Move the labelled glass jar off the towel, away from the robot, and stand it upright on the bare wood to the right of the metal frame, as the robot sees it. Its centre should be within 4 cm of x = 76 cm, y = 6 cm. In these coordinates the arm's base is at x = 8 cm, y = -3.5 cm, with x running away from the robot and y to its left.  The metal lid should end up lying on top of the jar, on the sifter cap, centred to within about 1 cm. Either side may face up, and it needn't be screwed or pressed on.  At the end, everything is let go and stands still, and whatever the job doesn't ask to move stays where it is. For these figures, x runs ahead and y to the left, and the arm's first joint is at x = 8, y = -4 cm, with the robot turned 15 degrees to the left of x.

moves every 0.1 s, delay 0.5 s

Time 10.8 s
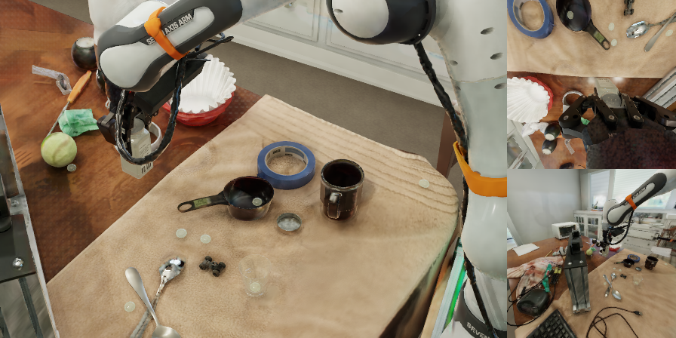C544 R444749519499600501446500416043e538633464

R492514498500496499490
R494512498500496499490
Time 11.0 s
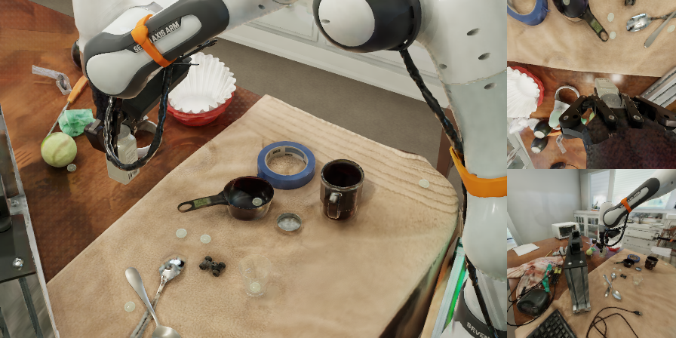C544 R439752519499600500450500414043e535637466

R495510499500496499490
R495510498500496500490
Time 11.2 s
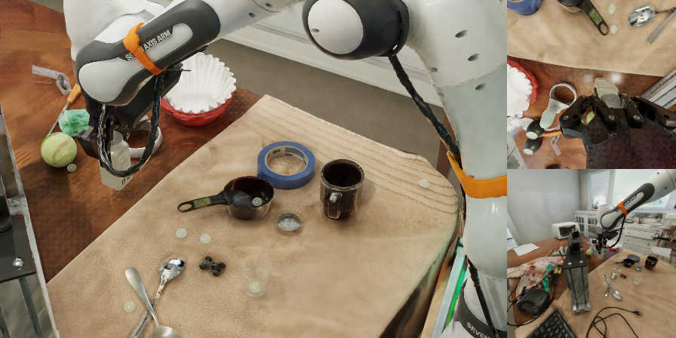C544 R436756519499600500452500413043e532640467

R496509498501496500490
R496509498501496500490
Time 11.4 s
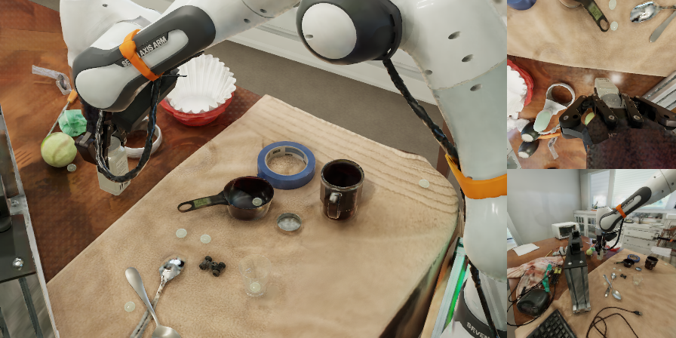C544 R435758518500600500452500412043e531642467

R496508498501496500490
R496506498501496500490
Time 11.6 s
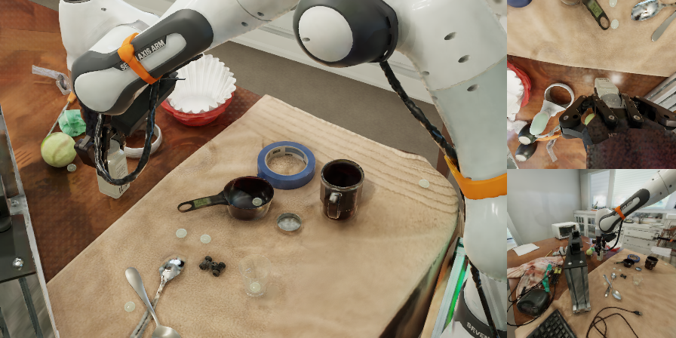C544 R434760518500600500452500412043e530643468

R496504499501496500490
R496502499501496501490
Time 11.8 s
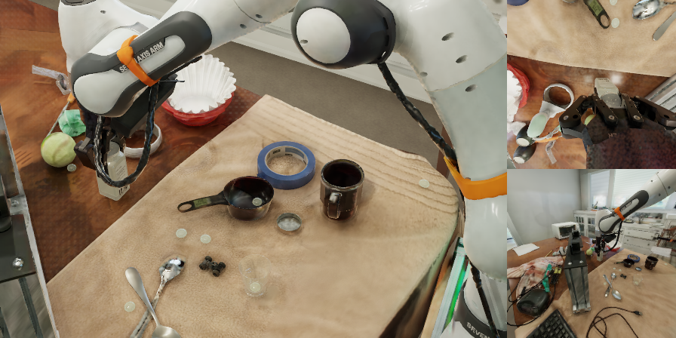C544 R434761518500600499452499412043e529644468

R496501499501496501490
R496501498501496501490
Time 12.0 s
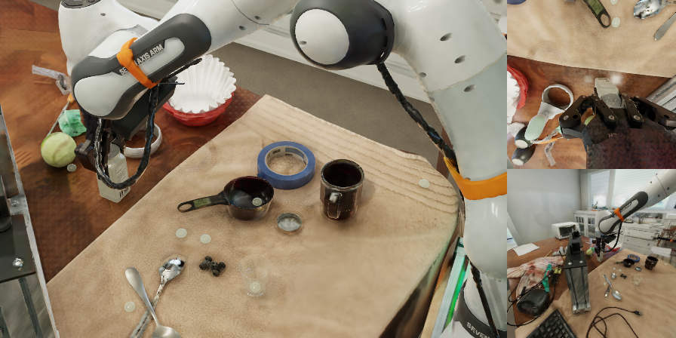C544 R434763518501600499452500412043e529645468

R497501498501496500490
R498502498501497500490
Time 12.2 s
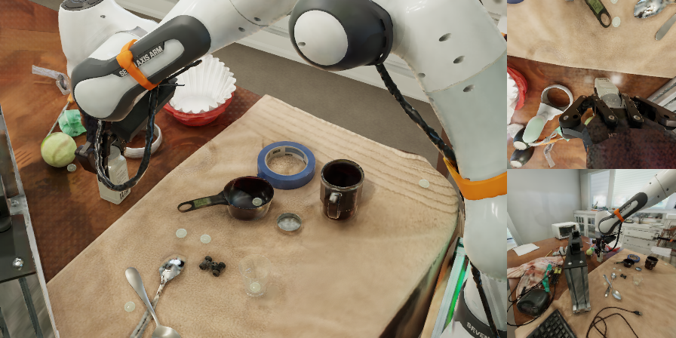C544 R434763518501600499452500412043e529645469

R498502499
hold
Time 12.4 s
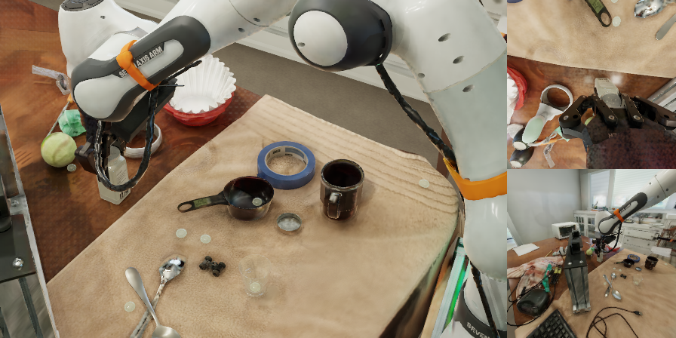C544 R434763518501600499452500412043e529645469

hold
hold
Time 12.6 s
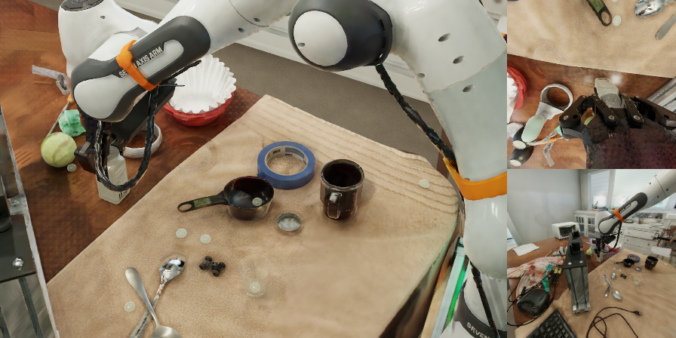C544 R434763518500600499453500412043e529645468

hold
hold
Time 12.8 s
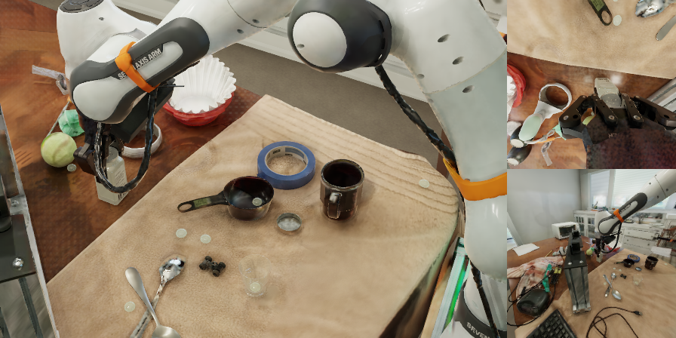C544 R433764518500600500455500411043e528645468

hold
R500500499499500500517
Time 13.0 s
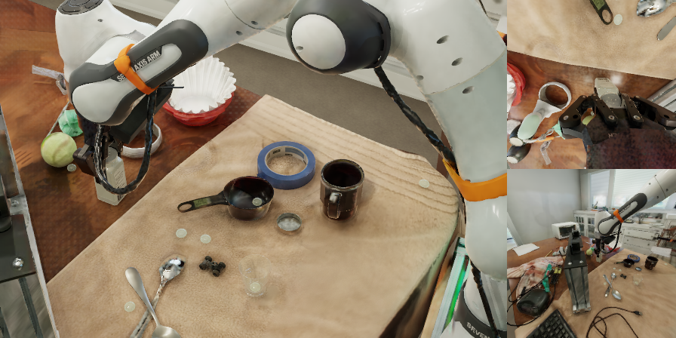C544 R433764518500600501455501410043e528645468

R500500499499500500517
R500500499499500500517
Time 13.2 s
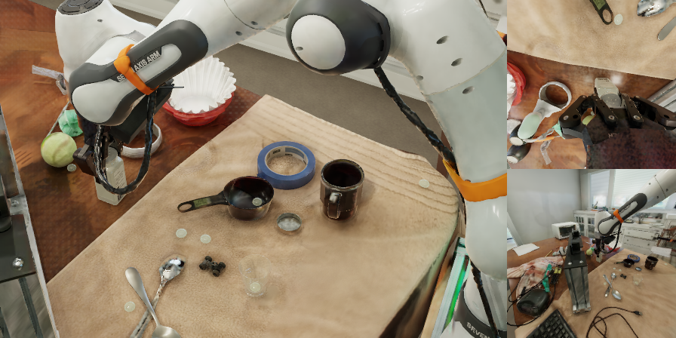C544 R433764518501600501456501410043e528645468

R500500499499501500511
hold
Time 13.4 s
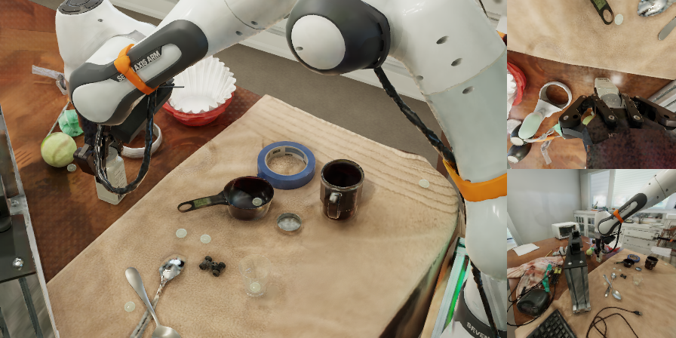C544 R433764518501600501455501410043e528645468

hold
hold
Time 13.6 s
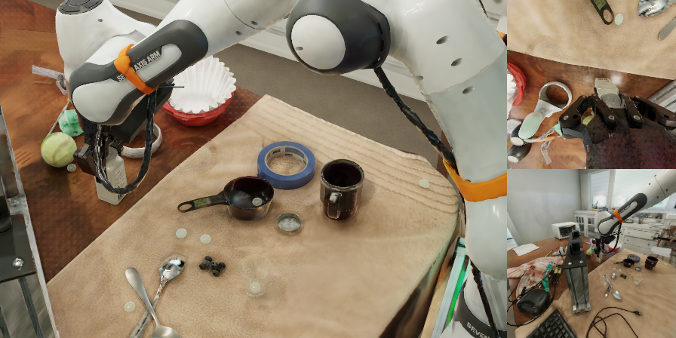C544 R433764518501600501455501410046e528645468

hold
hold
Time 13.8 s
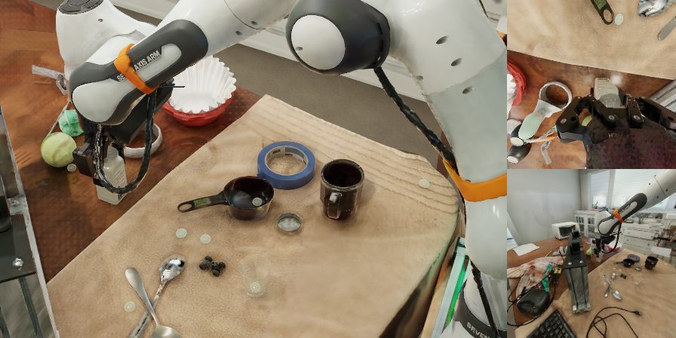C544 R433764518500600501455501411059e528645468

hold
hold
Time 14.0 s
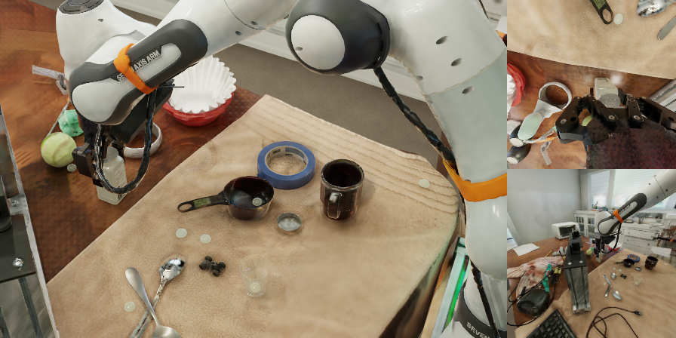C544 R433764518500600500455500411060e528645468

hold
R501493499500500500507
R501485499500500500507
R501471499500500500505
R502458498
R504448497
R505443496
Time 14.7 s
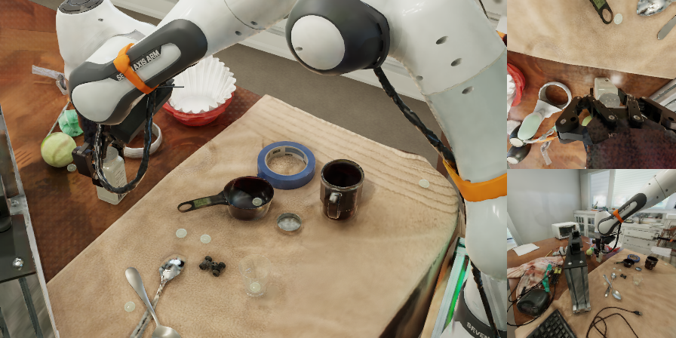C544 R433764518500600500455500411061e528645468

R505451495
R506462494
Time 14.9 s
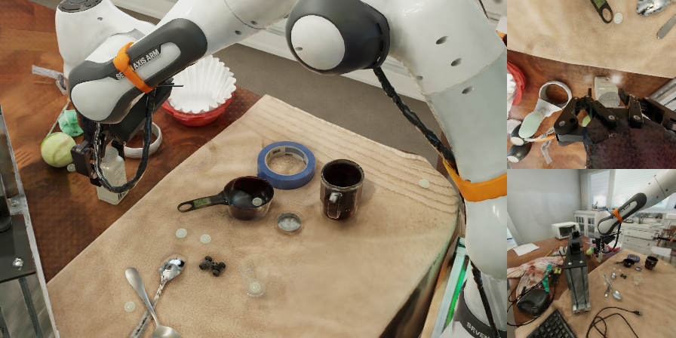C544 R432763519500600500455500411067e528645468

R506478494
R505489495
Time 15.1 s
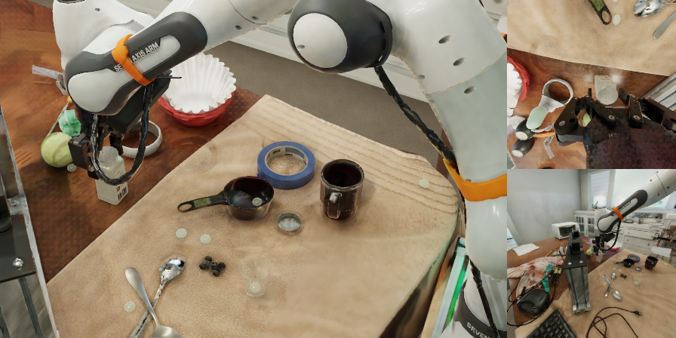C544 R432758519500600501455500411067e529644467

R505496496
R505498496
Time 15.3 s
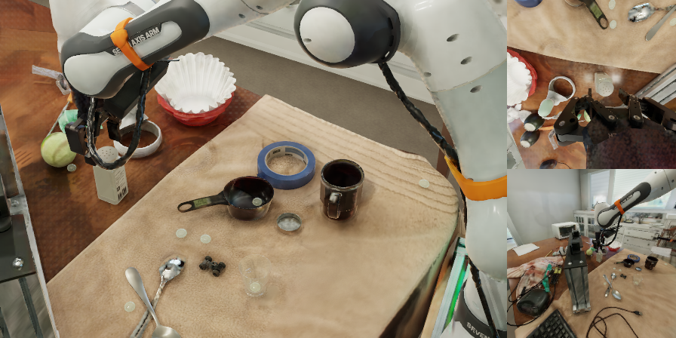C544 R432750519500600501454501411067e530641466

R504498496
R504498496
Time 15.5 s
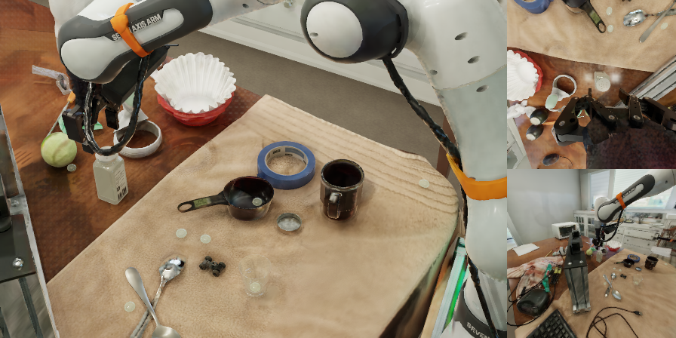C544 R432744519500600501454501411067e532639465

R504498496
R504498497
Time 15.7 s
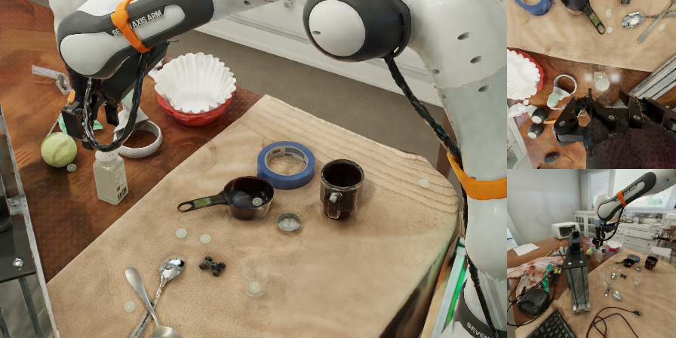C544 R432743519500600501454501411067e532638464

R504497498
R504498499
R504498499
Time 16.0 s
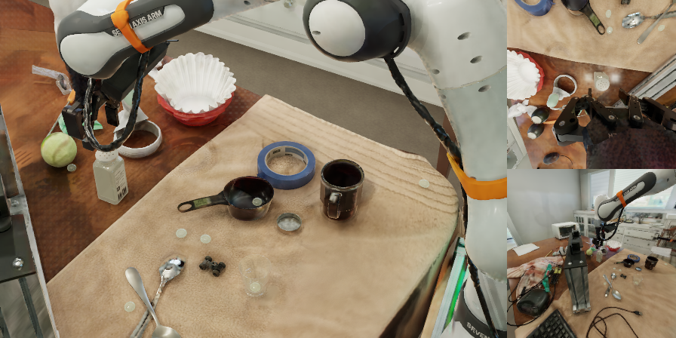C544 R432743519500600501454501411067e532638464

R503499499
hold
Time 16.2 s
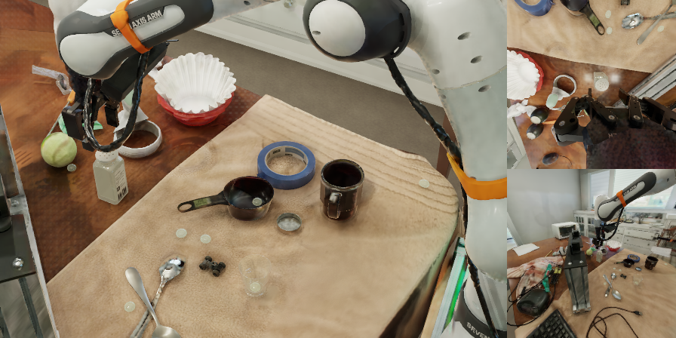C544 R432743518500600500455500411067e532638464

hold
hold
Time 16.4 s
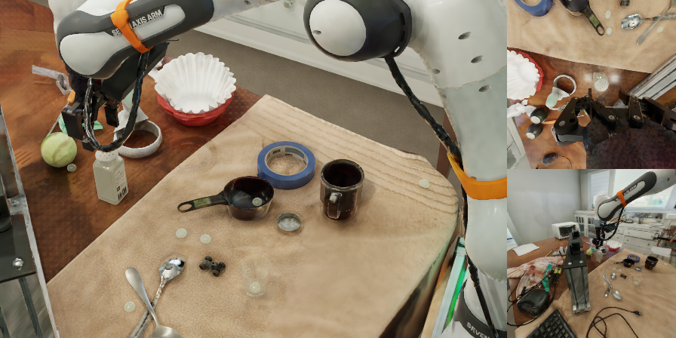C544 R432743518500600500455500411067e533638464

R498501501
R498501501
